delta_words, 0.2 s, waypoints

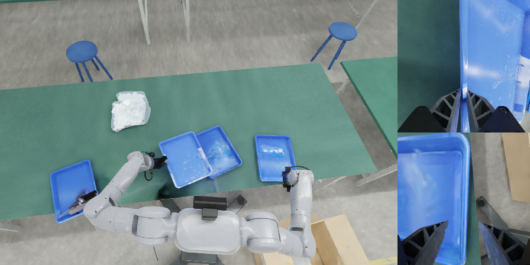R 540 1329 404, 0 97 23, -1 23 -97, 40. L -165 1322 491, 54 80 25, 73 -60 33, 7. Camera 1406, 2 88 48, 100 -2 0

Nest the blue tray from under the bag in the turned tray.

R away 1 tipaway 0 close 1 L right 40 up 6 away 13 tipright 1 close 7
